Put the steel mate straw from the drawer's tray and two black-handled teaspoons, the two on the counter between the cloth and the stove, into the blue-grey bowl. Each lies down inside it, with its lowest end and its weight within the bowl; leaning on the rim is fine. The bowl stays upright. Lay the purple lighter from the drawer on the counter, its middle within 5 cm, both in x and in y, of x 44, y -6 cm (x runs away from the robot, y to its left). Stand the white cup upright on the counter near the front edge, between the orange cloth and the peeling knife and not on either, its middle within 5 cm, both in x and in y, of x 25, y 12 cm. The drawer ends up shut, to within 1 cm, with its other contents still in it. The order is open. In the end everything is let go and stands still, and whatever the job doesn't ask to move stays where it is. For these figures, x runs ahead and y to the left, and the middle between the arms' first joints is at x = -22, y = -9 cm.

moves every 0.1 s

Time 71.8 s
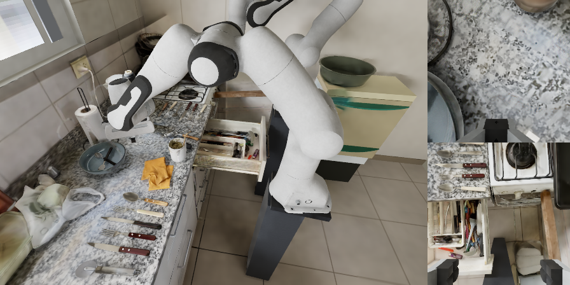C541 R529601537500600500524500597075e642511527 L410658433495600499593506537000e503544391

L560492512499479501500
L560493512499479501506
L560493512499479501500
L559493512500479501500
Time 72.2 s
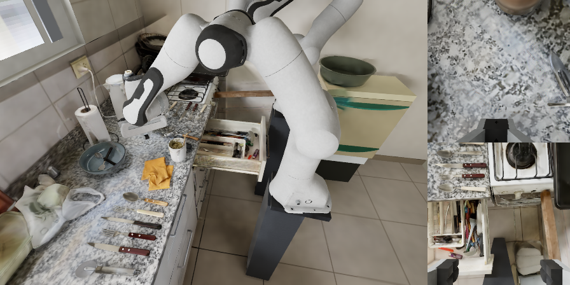C541 R529601537500600500524500597075e642511527 L424658439495600497584506554000e509537395

L559493512500479501500
L559493512500479501500
L559493511500479501500
L559493511500479502500
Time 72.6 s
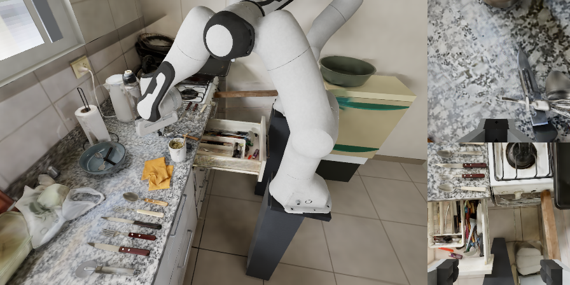C541 R529601537500600500524500597075e642511527 L437658445496600496572506569000e515532399

L559494511500479502500
L558494511500479502500
L559494511500479501500
L558494511500479501500
